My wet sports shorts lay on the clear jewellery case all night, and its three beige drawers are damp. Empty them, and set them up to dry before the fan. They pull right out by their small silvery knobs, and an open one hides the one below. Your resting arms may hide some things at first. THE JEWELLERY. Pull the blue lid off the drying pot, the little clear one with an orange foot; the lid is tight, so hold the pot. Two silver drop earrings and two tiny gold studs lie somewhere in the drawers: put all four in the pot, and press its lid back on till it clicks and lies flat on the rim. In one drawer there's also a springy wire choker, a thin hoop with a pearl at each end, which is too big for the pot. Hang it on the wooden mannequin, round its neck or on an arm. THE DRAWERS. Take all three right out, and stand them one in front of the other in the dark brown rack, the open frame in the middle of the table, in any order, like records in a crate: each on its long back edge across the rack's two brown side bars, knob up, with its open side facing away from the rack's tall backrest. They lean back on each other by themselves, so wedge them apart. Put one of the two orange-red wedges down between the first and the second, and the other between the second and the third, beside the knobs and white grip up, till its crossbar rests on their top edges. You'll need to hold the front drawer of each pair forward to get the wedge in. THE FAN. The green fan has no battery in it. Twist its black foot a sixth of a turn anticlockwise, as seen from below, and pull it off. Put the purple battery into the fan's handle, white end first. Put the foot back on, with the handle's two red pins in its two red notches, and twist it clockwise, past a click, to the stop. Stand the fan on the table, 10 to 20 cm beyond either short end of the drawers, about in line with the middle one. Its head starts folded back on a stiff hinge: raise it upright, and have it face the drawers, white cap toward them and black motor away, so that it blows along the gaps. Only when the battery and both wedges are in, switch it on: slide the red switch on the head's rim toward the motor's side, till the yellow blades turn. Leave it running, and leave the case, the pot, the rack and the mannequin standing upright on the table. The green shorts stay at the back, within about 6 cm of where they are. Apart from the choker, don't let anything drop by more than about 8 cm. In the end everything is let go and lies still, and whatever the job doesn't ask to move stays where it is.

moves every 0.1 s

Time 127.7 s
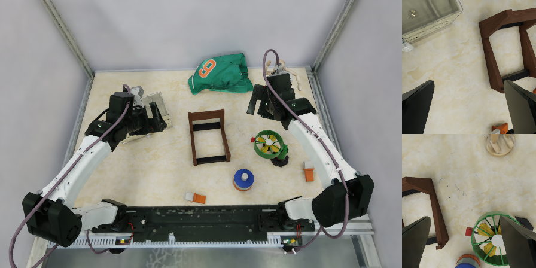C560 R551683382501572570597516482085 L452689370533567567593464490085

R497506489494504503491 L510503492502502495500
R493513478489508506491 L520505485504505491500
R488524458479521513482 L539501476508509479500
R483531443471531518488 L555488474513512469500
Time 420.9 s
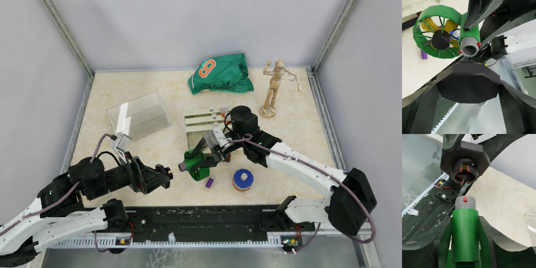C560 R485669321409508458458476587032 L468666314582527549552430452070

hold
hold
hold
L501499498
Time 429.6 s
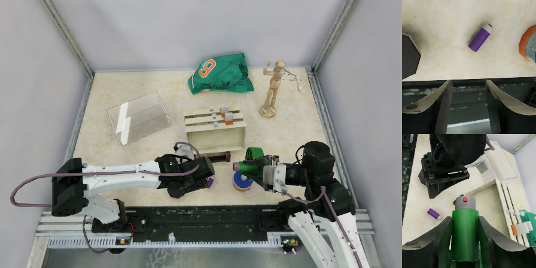C560 R525669317404519519506447584032 L494716322522587544594470513040

L531499520537531509500
L522503515534536514500
L516507514529536516500
L513509513526534516500
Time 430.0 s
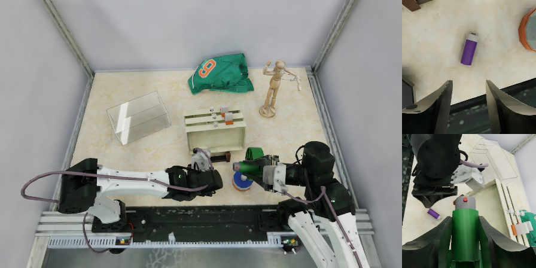C560 R525669317404519519506447584032 L498721324528578556595486472040

L510509512520527512500
L510509510515520508500
L510502508510512503500
L511495507508506499500
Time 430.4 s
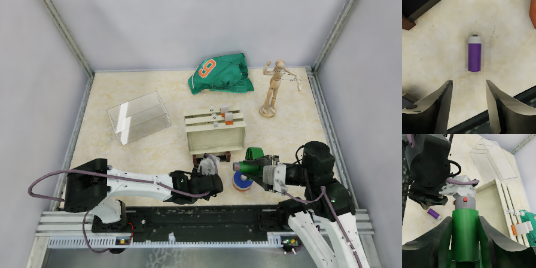C560 R525669317404519519506447584032 L498726325531576558588501452040

L511491506506502497500
L510490505505500496500
L509491505505499496500
L509491505505499496500
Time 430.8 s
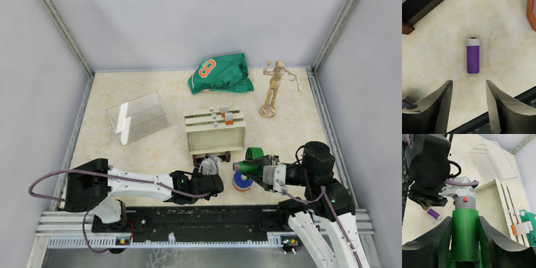C560 R525669317404519519506447584032 L499726325532574559587502451040

L508492504504499496500
L506493503503499497500
L504495503
L503497502
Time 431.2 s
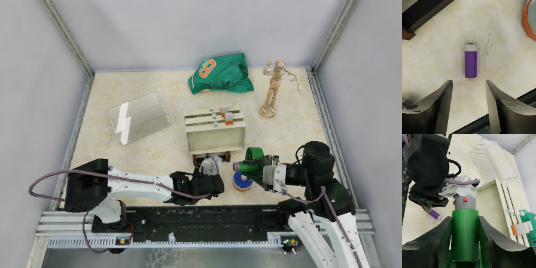C560 R525669317404519519506447584032 L500724326533572561587501451040

L502497501
L502498500
L502498500
L502498500
L501499500
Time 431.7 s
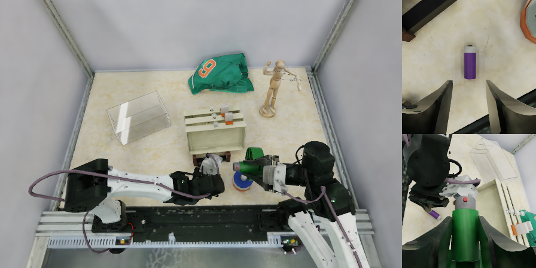C560 R525669317404519519506447584032 L500724327533571562587501452040

hold
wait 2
L500508500
L500515501
L500516502
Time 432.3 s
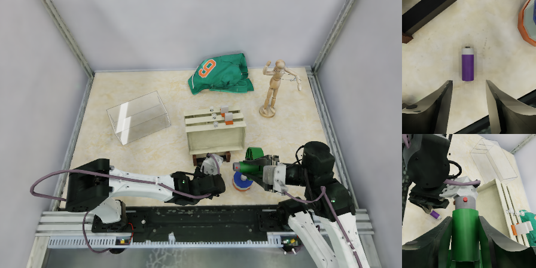C560 R525669317404519519506447584032 L501725327534571562587500452040

L500519502
L498519502499500500500
L499519501
L497517501
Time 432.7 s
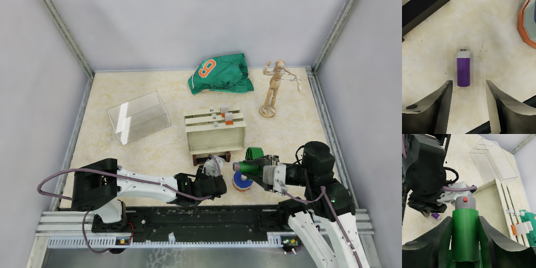C560 R525669317404519519506447584032 L503728327535571562587500451040

L495516501
L493516500
L490517500
L490518499499500503500
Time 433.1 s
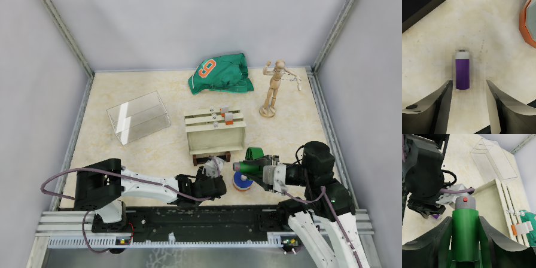C560 R525669317404519519506447584032 L503731327535570562587499451040

L491516500499500503500
L492513500
L492510500
L492509500
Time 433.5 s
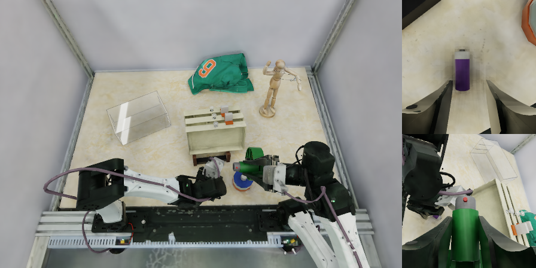C560 R525669317404519519506447584032 L503732327535570562587500451040

L491509500
L492508500
L495505500
L499502500
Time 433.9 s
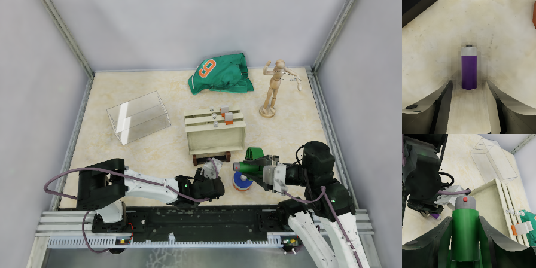C560 R525669317404519519506447584032 L501734327533571562588501452040

hold
hold
L500501499499500500460
L500501499499500500460
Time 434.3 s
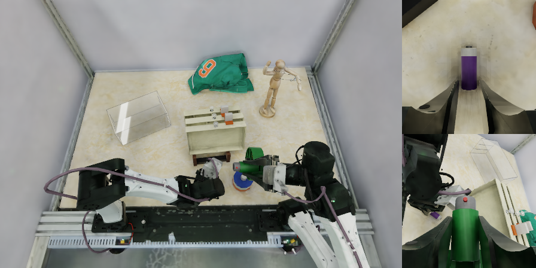C560 R525669317404519519506447584032 L501734327533571562588501452021

L500500499499500500475
L500501499499500500483
L500500499499500500483
L500500499499500500483
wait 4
L500490499
L500479499
L496470497498501502490
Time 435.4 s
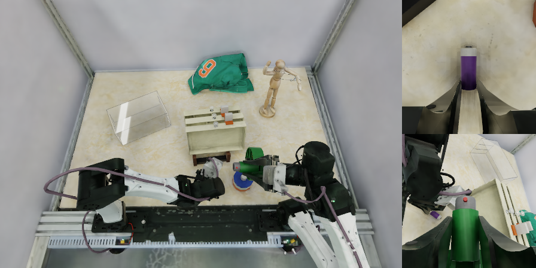C560 R525669317404519519506447584032 L500733327532573560587502451017

L493461495497502503490
L498449481482512500490
L501442466468522498490
L497431467462529500490
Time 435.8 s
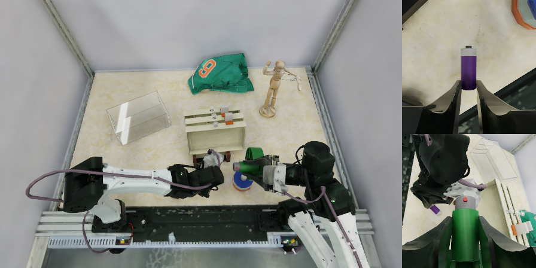C560 R525669317404519519506447584032 L501720323538582543582491444017

L491425469463533502490
L490425479475541506490
L489427486486547507490
L494433486498552504490
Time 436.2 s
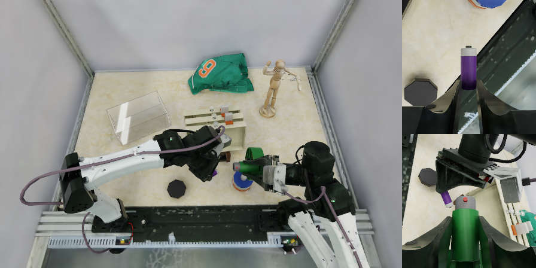C560 R525669317404519519506447584032 L503695323547587511561477424017

L497438486505553501490
L498441482507549493490
L501439482508545486490
L501449487507534485490
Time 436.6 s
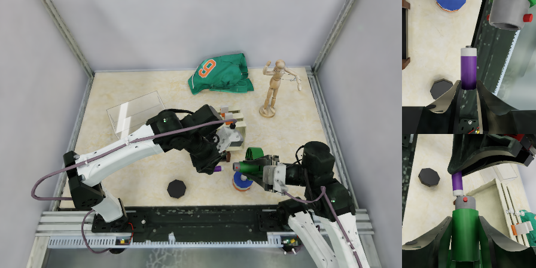C560 R525669317404519519506447584032 L504676321555583495522480404017

L501457493506524486490
L500472495504515490490
L500482496502510493490
L500489495501507496490
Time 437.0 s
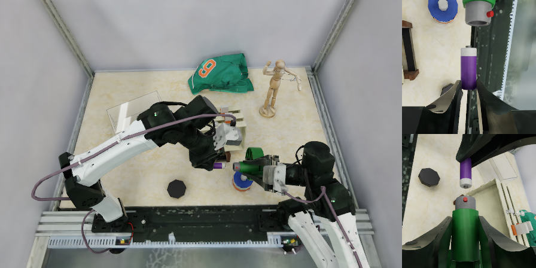C560 R525669317404519519506447584032 L504670321560579490507482402017

L500490495501505496490
L501489496501504496490
L502489496501503496490
L501490497501502496490
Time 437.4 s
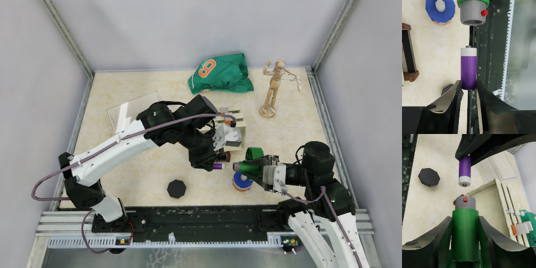C560 R525669317404519519506447584032 L504669320561578488504482402017

L501492498501501497490
L500495498
L500496498
L500496499
L499496500
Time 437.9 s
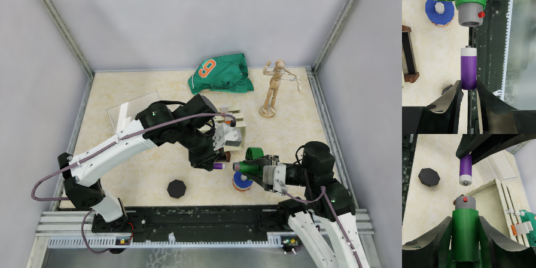C560 R525669317404519519506447584032 L504668320562578488503482402017

L499497500
L500498500
hold
L501501501
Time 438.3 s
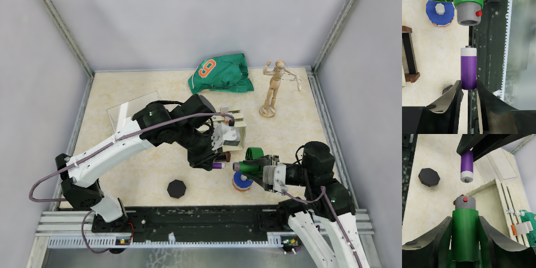C560 R525669317404519519506447584032 L504667320563577488503482402017

L502501501
L502502501
L501501501
L501501501
L501501501
L501501501
L501501501
L501501501
L501501501
L504502499500499502490
L507502498500497503490
L510502498500496504490
L511506499500496504490
L510508501500497505490
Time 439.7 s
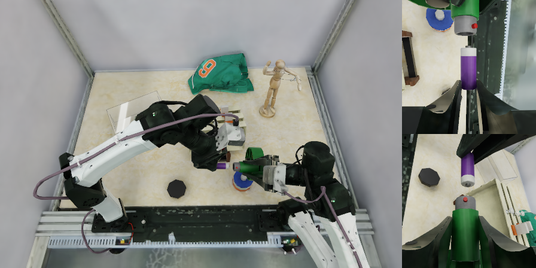C560 R525669317404519519506447584032 L507666319563577489505483402017

L509509502500497504490
L508507502500498503490
L508507501500499503490
L509506501
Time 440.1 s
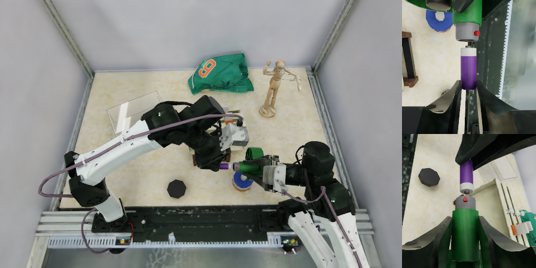C560 R525669317404519519506447584032 L509667319562578490506482402017

L509505501
L506506501
L504505501
L502504501
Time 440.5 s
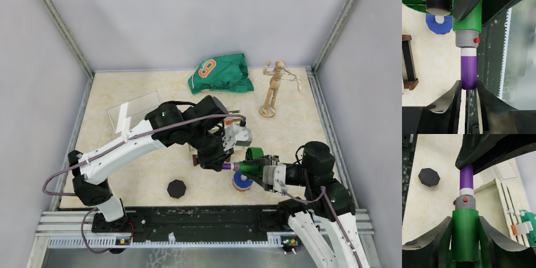C560 R525669317404519519506447584032 L511667319562578489506482402017

L502505501
L502505501
L502505501
L501504501
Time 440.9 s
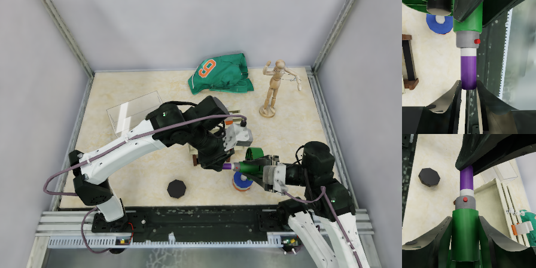C560 R525669317404519519506447584032 L511668319561578490506482402017

L501503501
L501503501
L501503500
hold
